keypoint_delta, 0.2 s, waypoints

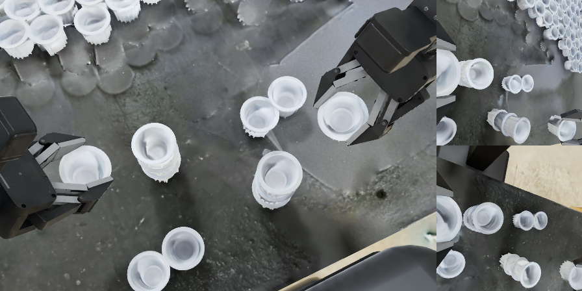R 147 556 217, -47 81 -35, -60 0 80, 51. L -153 563 157, 57 69 43, 61 0 -80, 53. Camera 753, 0 95 31, 100 0 0

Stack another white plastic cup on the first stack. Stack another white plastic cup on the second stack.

R489499493497500504504499493 L511500508493500509506500491
